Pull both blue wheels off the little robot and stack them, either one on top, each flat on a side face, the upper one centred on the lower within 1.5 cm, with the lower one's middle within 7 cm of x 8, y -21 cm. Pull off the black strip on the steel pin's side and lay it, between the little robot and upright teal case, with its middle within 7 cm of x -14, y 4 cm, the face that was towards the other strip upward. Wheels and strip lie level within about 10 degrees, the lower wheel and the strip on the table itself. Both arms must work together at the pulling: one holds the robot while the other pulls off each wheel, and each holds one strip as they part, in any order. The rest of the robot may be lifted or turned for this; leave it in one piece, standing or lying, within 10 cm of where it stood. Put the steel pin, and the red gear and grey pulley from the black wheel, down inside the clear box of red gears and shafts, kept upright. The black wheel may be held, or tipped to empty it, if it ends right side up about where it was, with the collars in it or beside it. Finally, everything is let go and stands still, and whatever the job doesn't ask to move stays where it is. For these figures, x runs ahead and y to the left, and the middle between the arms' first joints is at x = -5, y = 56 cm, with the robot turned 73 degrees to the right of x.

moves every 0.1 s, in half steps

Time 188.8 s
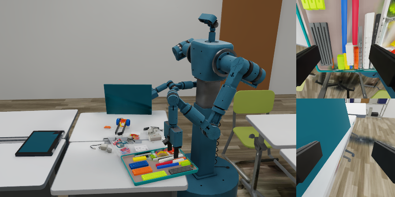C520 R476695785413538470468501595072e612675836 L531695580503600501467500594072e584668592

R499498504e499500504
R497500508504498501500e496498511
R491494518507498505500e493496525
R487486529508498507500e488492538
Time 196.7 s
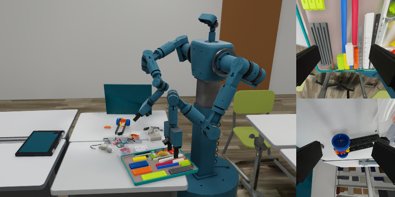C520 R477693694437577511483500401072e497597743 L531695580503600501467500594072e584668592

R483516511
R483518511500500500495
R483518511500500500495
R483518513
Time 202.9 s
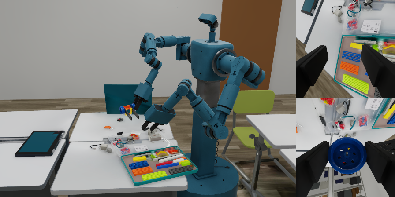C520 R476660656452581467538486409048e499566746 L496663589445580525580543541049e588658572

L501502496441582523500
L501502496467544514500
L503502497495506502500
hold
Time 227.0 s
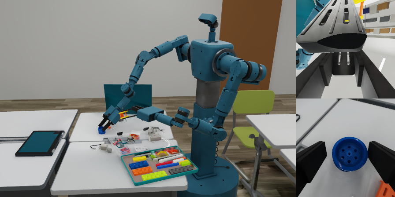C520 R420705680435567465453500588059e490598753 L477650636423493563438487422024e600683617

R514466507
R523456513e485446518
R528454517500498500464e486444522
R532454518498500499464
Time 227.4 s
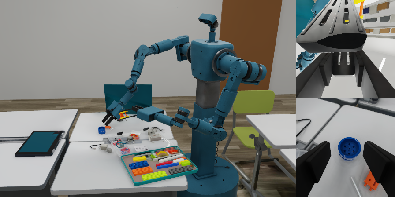C520 R426697683435567465452500588039e489589755 L477650636423493563438487422024e600683617

R517474511500500500477
R502492501500498500492
hold
hold
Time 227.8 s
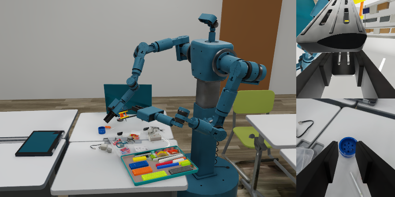C520 R427694684435567464452500588024e488585756 L477650636423493563438487422024e600683617

hold
hold
L500500500466498528490
L500500500433496555490
L500502500426494558490
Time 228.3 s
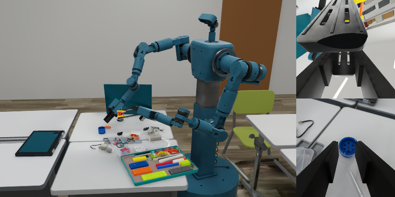C520 R427694684435567464452500588024e488585756 L477650636423493563449447432024e601683614

L500502500425494560490
L500502500425496560490
L500502500425494560490
L500502500427494561490
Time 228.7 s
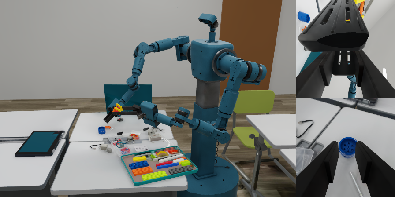C520 R427694684435567464452500588024e488585756 L477651636423493563490403477024e603683609

L501502503427496561490
L500500500425494560490
L500500500426494558490
L502502501425494560490
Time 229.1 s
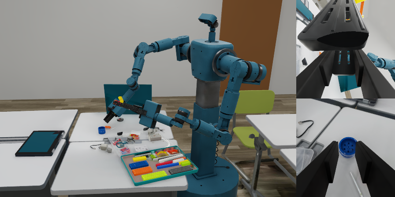C520 R427694684435567464452500588024e488585756 L477651636423494563535413535024e604682604

L500500500425494560490
L500502500425496560490
L502500501425496560490
L500500500427494561490
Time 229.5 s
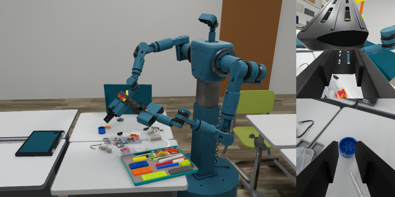C520 R427694684435567464452500588024e488585756 L477651636423494563562472573024e606682600

L500500500427494561490
L500502500425494560490
L500502500425494560490
L500500500461498533490
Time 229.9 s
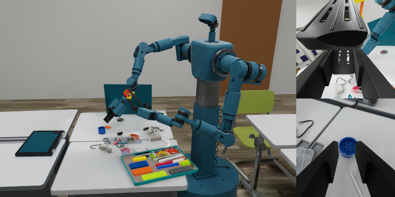C520 R427694684435567464452500588024e488585756 L477651636423494563556539573024e606681597

L502500501494500506490
hold
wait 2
R513522517504496495500e488508517
R541560551512482485500e460520562
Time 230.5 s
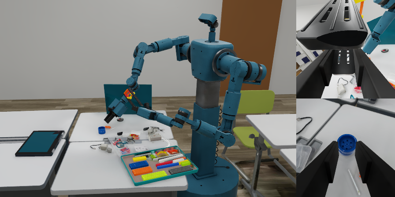C520 R429698687438570464448499586024e486586759 L477651636423494563556541572024e606681597

R561574571513472481500e446530595
R552554557507478486500e458524581
R518520526503492492500e483512536
R504504506
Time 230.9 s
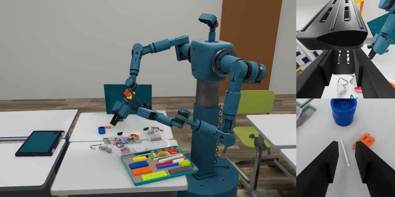C520 R436706696449576460438499578024e479590772 L477651636423494563556541572024e606681597

hold
hold
hold
R496510494e502510494
R486524484e506526483
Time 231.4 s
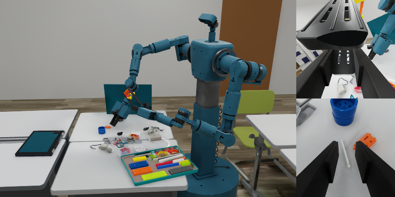C520 R436708695449576460438499578024e479591772 L477651636423494563556541572024e606681597

R487526483e509528480
R495516490e504516489
R501504498
hold
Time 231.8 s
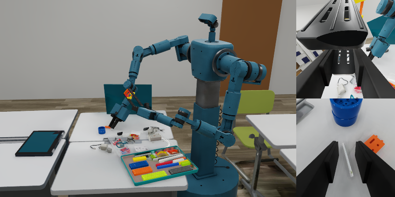C520 R434710693449576460438499578024e480594770 L477651636423494563556541572024e606681597

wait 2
R500502500500500500495
R500504500500500500495
R500504500
R501504498
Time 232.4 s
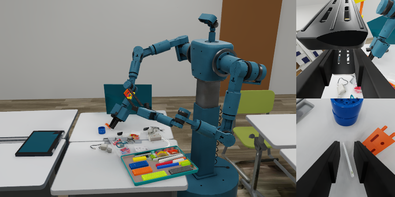C520 R434711693449576460438499578019e480594770 L477651636423494563556541572024e606681597

R500506500
R500506500
R500506500
R500504500
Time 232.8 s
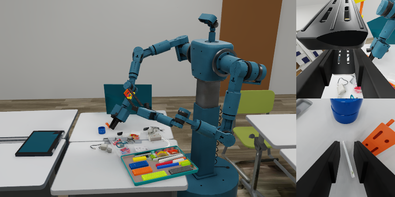C520 R435712693449577460438500578019e480595769 L477651636423494563556541572024e606681597

R500504500
R500504500
R500504500
R500504500
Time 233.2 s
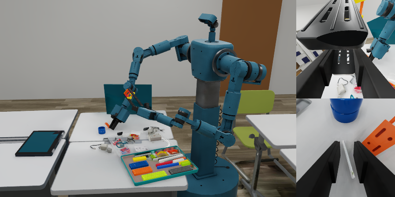C520 R435713693449577460438499578019e480596769 L477651636423494563556541572024e606681597

R500506500
R500500500
hold
hold
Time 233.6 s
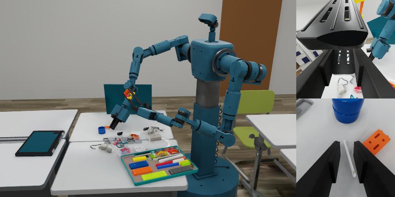C520 R435712693449576460438499578019e480596769 L477651636423494563556541572024e606681597

hold
R500498500500500500495
R500498500500500500495
R498500499500500500494
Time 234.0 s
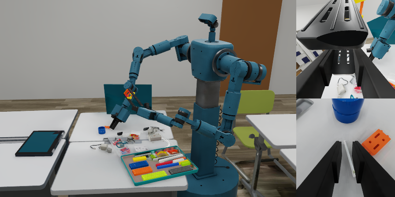C520 R435712693449577460438500578014e480596769 L477651636423494563556541572024e606681597

R500500500500500500495
R500500500500500500495
R498500499500500500495
R500500500500500500495
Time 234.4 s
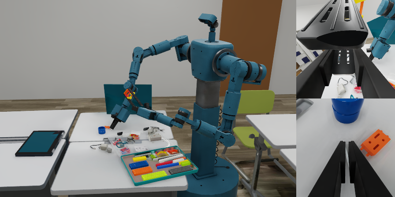C520 R435712693449577460438500578003e480596769 L477651636423494563556541572024e606681597

hold
hold
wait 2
R500492500
R500486500500500500507
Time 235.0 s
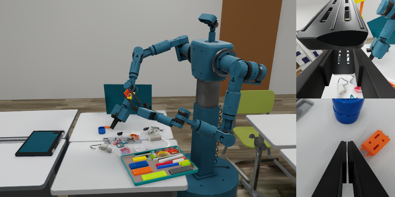C520 R435711692450577460438500578002e480594769 L477651636423494563556541572024e606681597

R500462494
R503440486
R505416468
R511404453
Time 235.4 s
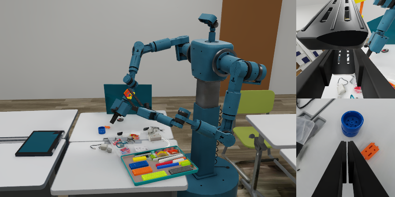C520 R436698688450577461438500578002e481585768 L477651636423494563556541572024e606681597

R507442469
R501484492
hold
hold
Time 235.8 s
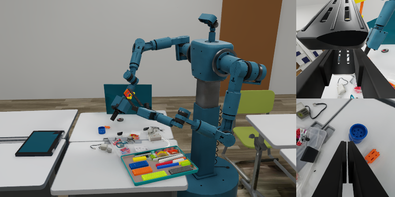C520 R438693685450577460437500578002e483581766 L477651636423494563556541572024e606681597

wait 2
R509506482499496502500e504510489
R536518436498490506500e513536464
R569528387494486511500e527566437
R590528362490484511500e537578428
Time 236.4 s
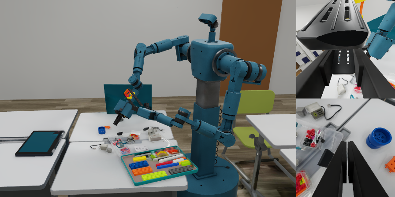C520 R446696669448572454432498573002e486588759 L477651636423494563556541572024e606681597

R590520375488486509500e540570436
R564512417490492503500e529544460
R529504466e512518483
R506502494
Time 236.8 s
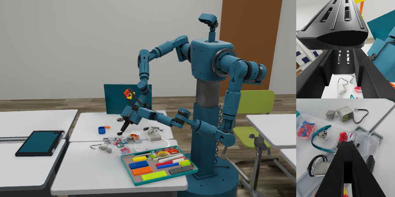C520 R457698655449568447428500570000e491597751 L477651636423494563556541572024e606681597

hold
hold
hold
R500500500500500500530
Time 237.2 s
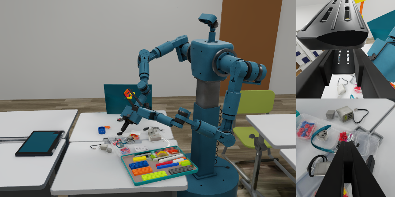C520 R457698655449568447428500570006e491597751 L477651636423494563556541572024e606681597

R500500500500500500530
R500500500500500500518
hold
hold
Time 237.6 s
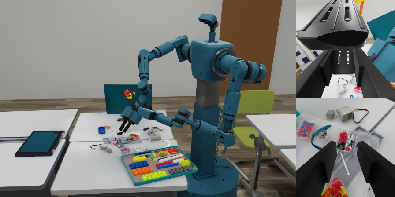C520 R457698655449568447428500570030e491597751 L477651636423494563556541572024e606681597

hold
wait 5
R502502501505494498486
R504506501508488495486
R501508503509488493494
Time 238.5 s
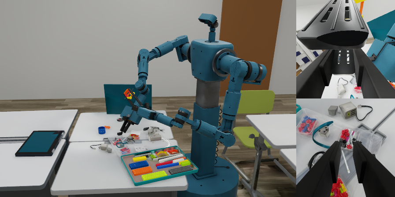C520 R458699655454572448424499565017e490596751 L477651636423494563556541572024e606681597

R501512503509486493500
R501512503509488493500
R501512503508490495500
R502510501506492496500e490520516
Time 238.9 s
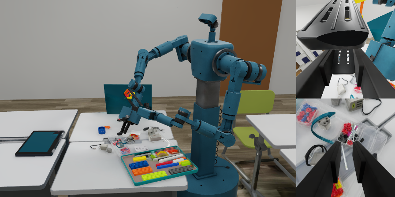C520 R458702655462577449418498557016e489597754 L477651636423494563556541572024e606681597

R502510501504494495500
R504512501504496495500
R502510501504496495500
R502508501503494497500
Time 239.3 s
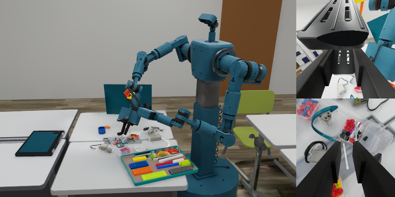C520 R459703655467580449415499553016e488601756 L477651636423494563556541572024e606681597

R502508501e501500498
R502506501501498498500e504496495
R500506500503496499500
R500506500
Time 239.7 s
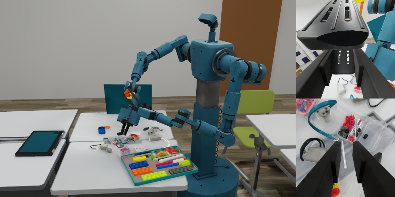C520 R458705656469581450414499551016e487602756 L477651636423494563556541572024e606681597

R502506501501498498500
R500504500
R500504500503498499500e505496493
R502504501e505494493
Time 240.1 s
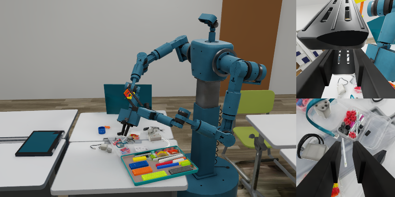C520 R459707656471582451414499550016e488603756 L477651636423494563556541572024e606681597

R497504501503500499500
R501504498
R503504499
R502504501500498500500
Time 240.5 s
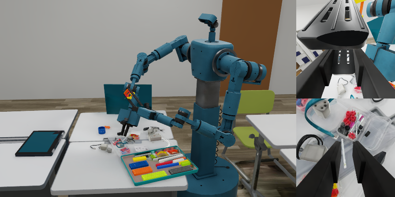C520 R459707656471582451413499550016e488604756 L477651636423494563556541572024e606681597

R500506500
R500506500
Re505492493
Re504490495
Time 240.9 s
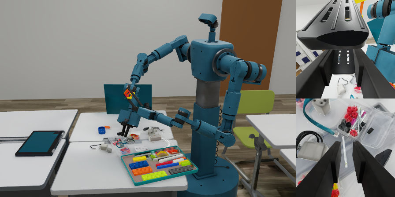C520 R459708656472583451413500550016e488604755 L477651636423494563556541572024e606681597

hold
hold
hold
R501502498
R501504498
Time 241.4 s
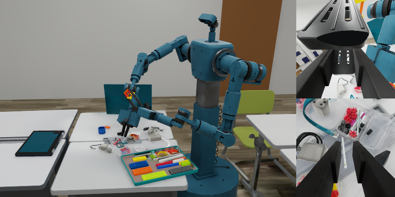C520 R459708656472583451413499550016e488604755 L477651636423494563556541572024e606681597

hold
R503502499
R503504499
hold
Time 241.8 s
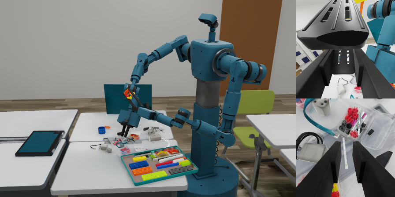C520 R459709656472583451413499550016e489604755 L477651636423494563556541572024e606681597

R501504498
R501504498
R501504498
R501504498
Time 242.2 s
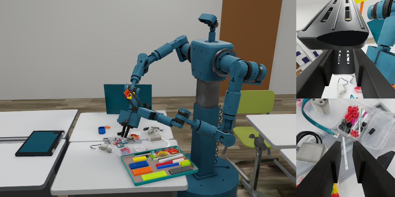C520 R459709656472583451413499550016e489605754 L477651636423494563556541572024e606681597

R501504498
hold
R500504500
R501506498
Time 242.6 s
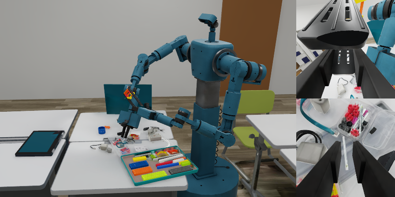C520 R459710655471583451413499550016e489605754 L477651636423494563556541572024e606681597

R501506498
R500504500
R500504500
R500506500
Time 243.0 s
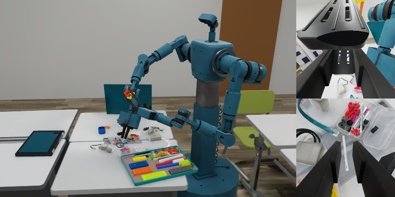C520 R459711655471583451413499550016e489606754 L477651636423494563556541572024e606681597

R500506500
R500504500
R500504500
R502506501
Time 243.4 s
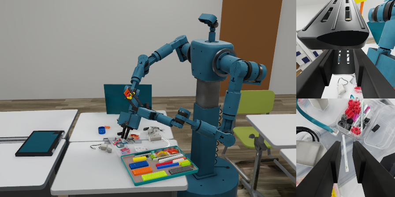C520 R459712655472583451413499550016e490607754 L477651636423494563556541572024e606681597

R500506500
R500506500
R501506498
R500500500
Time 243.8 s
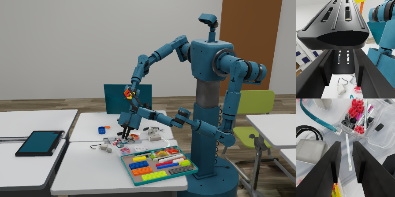C520 R460712655472583451413500550016e490607754 L477651636423494563556541572024e606681597

R500500500
R504496501
hold
R500500500500500500495
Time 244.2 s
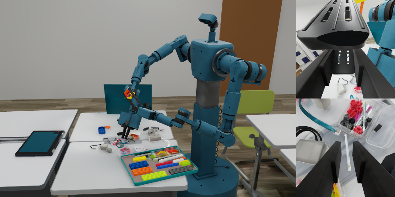C520 R460712655472582451413500550015e490607754 L477651636423494563556541572024e606681597

R500502500500500500495
R498500499500500500495
R500500500500500500495
R500502500500500500495
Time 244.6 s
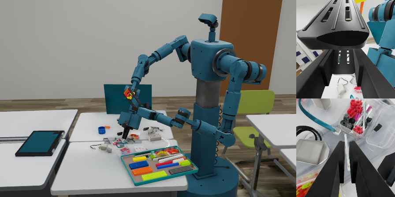C520 R460712655472582451413500550004e490607754 L477651636423494563556541572024e606681597

R500500500500500500495
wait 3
R500500500500500500507
R500494500
R500486500
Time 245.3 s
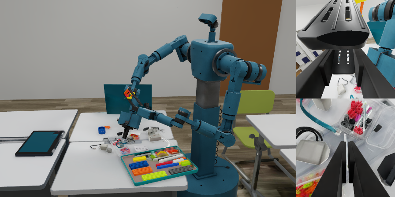C520 R460711655472582451413500549002e489606754 L477651636423494563556541572024e606681597

R500462500
R501440503
R497460503
R496490501
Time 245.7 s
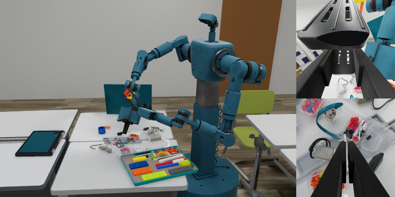C520 R460703655472582451413499549002e488599755 L477651636423494563556541572024e606681597

hold
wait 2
R501500503e499500502
R502502505e500500500
R501506509503504503500e503498497
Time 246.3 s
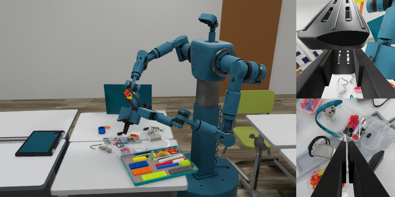C520 R460704656471583452414499550002e488599755 L477651636423494563556541572024e606681597

R500508511504506508500e505498491
R498504510501504509500e505496491
R497502509501504509500e505494491
R493498508500506513500e508494490
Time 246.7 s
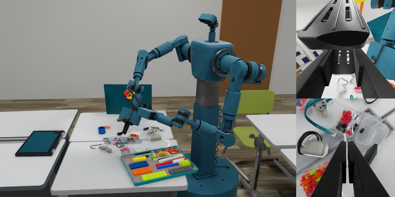C520 R459705659463581454417493555002e489598754 L477651636423494563556541572024e606681597

R490492503497506514500e508494490
R491488497495504513500e508494490
R490484492491504512500e508494490
R493480489490504511500e507494492
